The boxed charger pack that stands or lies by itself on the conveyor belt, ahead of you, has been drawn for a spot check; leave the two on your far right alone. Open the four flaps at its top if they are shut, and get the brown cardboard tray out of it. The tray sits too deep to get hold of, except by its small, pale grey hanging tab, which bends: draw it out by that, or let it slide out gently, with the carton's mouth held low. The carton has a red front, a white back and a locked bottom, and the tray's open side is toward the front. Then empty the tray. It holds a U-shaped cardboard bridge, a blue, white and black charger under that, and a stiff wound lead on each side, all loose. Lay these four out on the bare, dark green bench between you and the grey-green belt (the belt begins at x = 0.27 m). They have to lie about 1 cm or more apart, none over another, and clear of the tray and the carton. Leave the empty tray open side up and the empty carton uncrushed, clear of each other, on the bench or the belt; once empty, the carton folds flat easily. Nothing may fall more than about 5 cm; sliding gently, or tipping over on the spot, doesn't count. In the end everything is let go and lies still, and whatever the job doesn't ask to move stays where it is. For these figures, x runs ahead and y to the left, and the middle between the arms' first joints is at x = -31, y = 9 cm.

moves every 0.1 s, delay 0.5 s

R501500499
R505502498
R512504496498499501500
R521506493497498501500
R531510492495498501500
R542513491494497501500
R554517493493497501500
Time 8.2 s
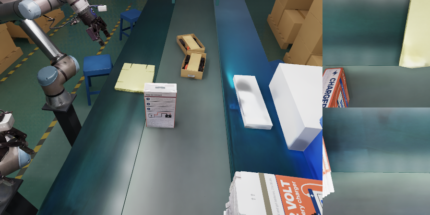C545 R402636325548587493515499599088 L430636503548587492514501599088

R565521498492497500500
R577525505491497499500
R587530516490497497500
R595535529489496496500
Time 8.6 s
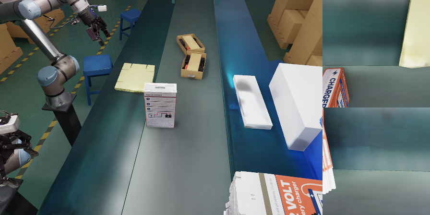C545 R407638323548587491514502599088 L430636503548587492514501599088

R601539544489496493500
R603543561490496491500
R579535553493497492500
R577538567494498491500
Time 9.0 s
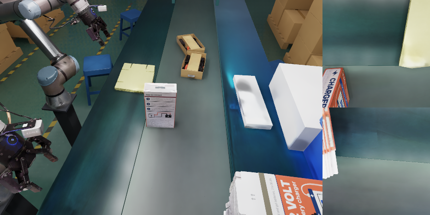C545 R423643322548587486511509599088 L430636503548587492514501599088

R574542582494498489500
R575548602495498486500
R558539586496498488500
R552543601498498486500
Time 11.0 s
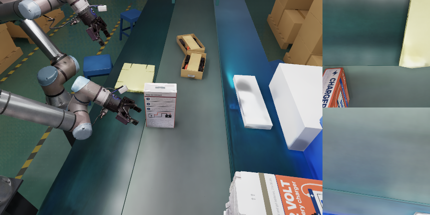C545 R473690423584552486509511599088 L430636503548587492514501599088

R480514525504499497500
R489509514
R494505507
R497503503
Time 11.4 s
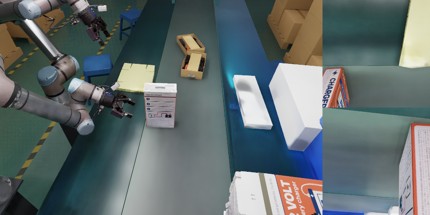C545 R463698442589545492507503600088 L430636503548587492514501599088

R498502501
R499502501
R499502500
hold
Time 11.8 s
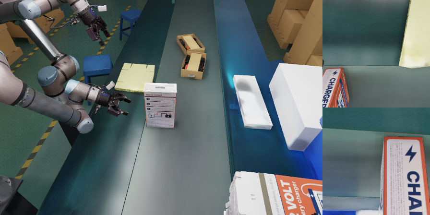C545 R458701448590543494507500600088 L430636503548587492514501599088

hold
hold
hold
hold
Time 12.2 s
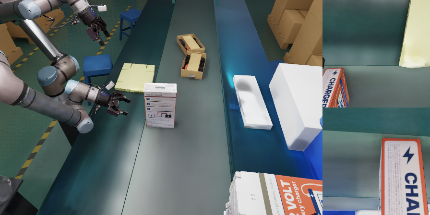C545 R458702449590542494507500600088 L430636503548587492514501599088

R505501503
R510503506
R515505509
R519506511
R520507511
R521508511
R521508511
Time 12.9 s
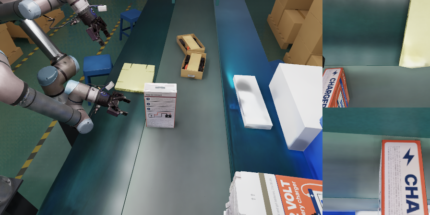C545 R458702449590543494506500600088 L430636503548587492514501599088

R521508510
R522508510
R522508509500501500500
R522508509
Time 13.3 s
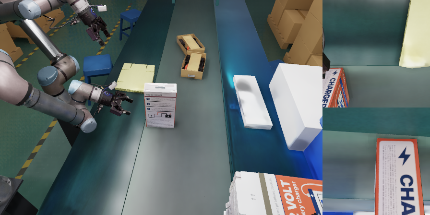C545 R462704451590543494506500600088 L430636503548587492514501599088

R520507508
R519507505
R519507503
R517507501
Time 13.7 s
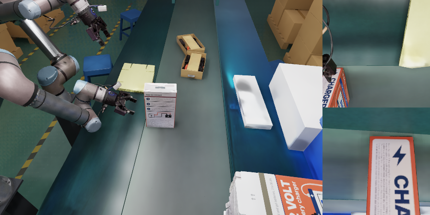C545 R467706454590543494506500600088 L430636503548587492514501599088

R516506500
R515506499
R514505499
R513505499
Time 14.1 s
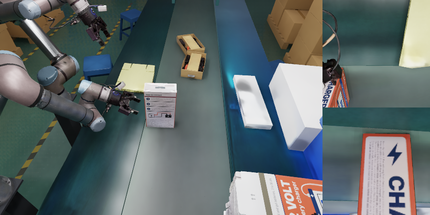C545 R472708456590543494507500600088 L430636503548587492514501599088

R512504499
R511504499
R510504499
R510503500
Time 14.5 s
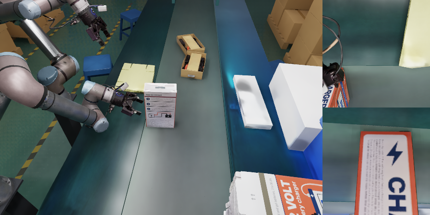C545 R475710456590543494507500600088 L430636503548587492514501599088

R509503500
R508503500
R507502499
R506502499
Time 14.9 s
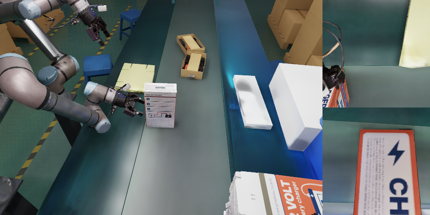C545 R478711455590543494507500600088 L430636503548587492514501599088

R506502499
R506501499
R506501500
R505501500
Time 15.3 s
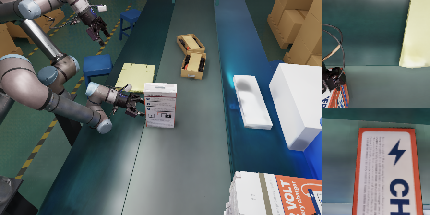C545 R480712455590543494507500600088 L430636503548587492514501599088

R505501500
R505501499
R505501499
R505501499
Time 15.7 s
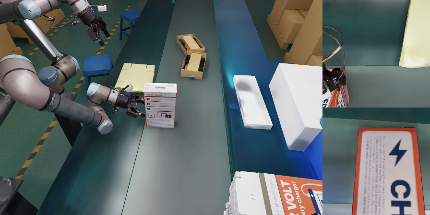C545 R481712455590543494507500600088 L430636503548587492514501599088

R505501499
R505501500
R505501500
R504501500500500500460
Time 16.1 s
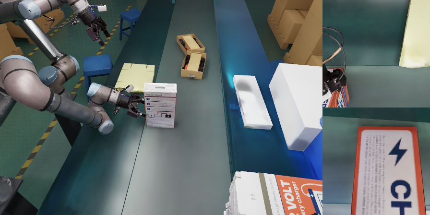C545 R482713455590543494507500600088 L430636503548587492514501599088

R504501500500500500460
R503500499500500500460
R502500499
R502500499500500500460
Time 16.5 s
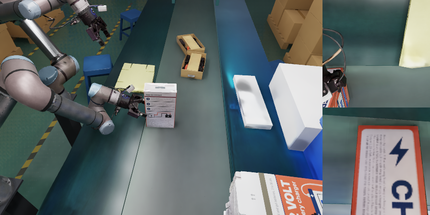C545 R482713455590543494507500600088 L430636503548587492514501599088

R501500499499500500460
R501500499499500500460
R501500499500500500460
hold
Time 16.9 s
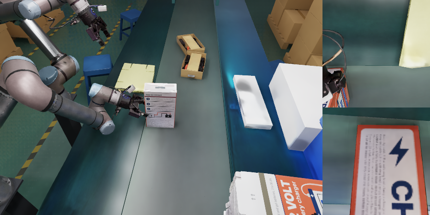C545 R483713455590543494507500600069 L430636503548587492514501599088

hold
hold
hold
hold
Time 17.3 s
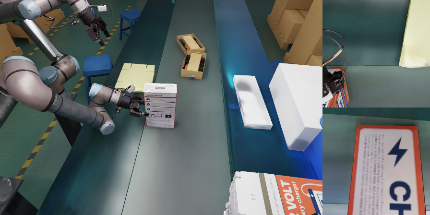C545 R483713455590543494507500600069 L430636503548587492514501599088

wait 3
L502499499
L510498496502499502500
L521496491505497504500
L535494485508496507500
L549493477512494510500
L562493468516493511500
L574496458519493512500
L584500447522493512500
L591506436525493511500
L594513426527494510500
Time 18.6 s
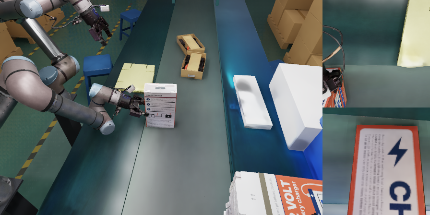C545 R483713455590543494507500600069 L435635501545589497511497599088

L594521417529495508500
L571519434523497505500
L568525430523498504500
L564530427523499502500
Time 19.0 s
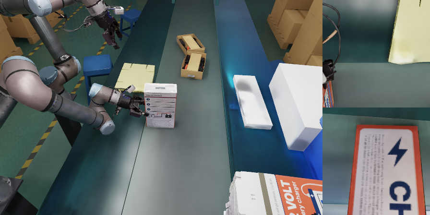C545 R483713455590543494507500600069 L453634490535592515506482598088

L563536422523500501500
L559539420523501500500
L551540425521502499500
L541536435518502499500
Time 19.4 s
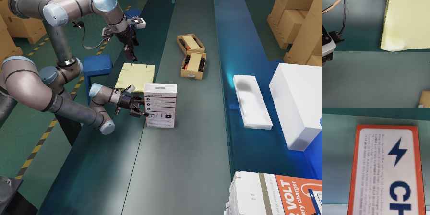C545 R483713455590543494507500600069 L473638473529589536504461592088

L529528451513502499500
L519519467509502499500
L511511481505501499500
L505506490
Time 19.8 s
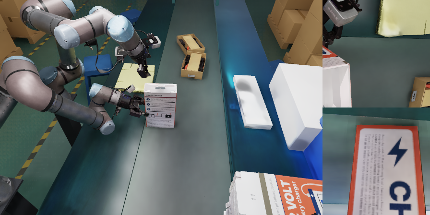C545 R483713455590543494507500600069 L488646455528581552504445583088

L503503495
L501502497
L501501498
hold
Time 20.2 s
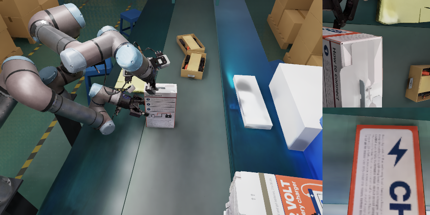C545 R483713455590543494507500600069 L494652443530575560505436577088

hold
hold
hold
hold
